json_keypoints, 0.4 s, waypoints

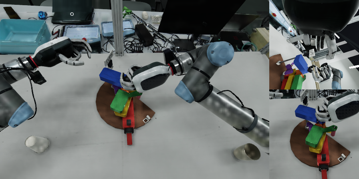R 596 -57 267, 54 45 -71, -64 77 1, 65, tips -29 97 197, -28 176 197, -52 159 185, -19 106 114, -62 116 85. L 631 133 366, -32 -87 37, -93 37 7, 59, tips -66 -93 182, -64 -171 185, -84 -159 173, -37 -102 119, -79 -117 77. Camera 186 -29 844, 50 -7 -86, -6 -100 5
{"right": {"points": [531.3, -110.9, 351.9, 623.2, -89.4, 266.6, 569.4, -24.0, 267.1], "thumb": [-28.7, 97.1, 197.3], "index": [-28.5, 175.9, 197.0], "middle": [-51.5, 159.3, 185.0], "ring": [-18.6, 106.0, 114.0], "little": [-62.2, 116.1, 84.8]}, "left": {"points": [669.4, 237.6, 321.2, 594.8, 147.4, 368.8, 668.0, 118.4, 363.2], "thumb": [-66.0, -93.1, 181.7], "index": [-64.1, -170.6, 184.8], "middle": [-83.7, -159.0, 172.9], "ring": [-37.1, -101.9, 119.2], "little": [-79.5, -117.0, 76.9]}}

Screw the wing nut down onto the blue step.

{"right": {"points": [529.2, -108.5, 350.8, 608.6, -73.3, 265.8, 585.8, -42.4, 265.9], "thumb": [-28.7, 97.0, 197.3], "middle": [-51.5, 159.2, 184.9], "ring": [-18.5, 106.1, 113.8]}, "left": {"points": [669.7, 237.5, 321.4, 594.2, 147.8, 368.9, 668.7, 118.1, 363.3], "thumb": [-66.1, -93.7, 181.4], "index": [-64.2, -169.8, 184.6], "ring": [-36.8, -102.0, 118.9]}}
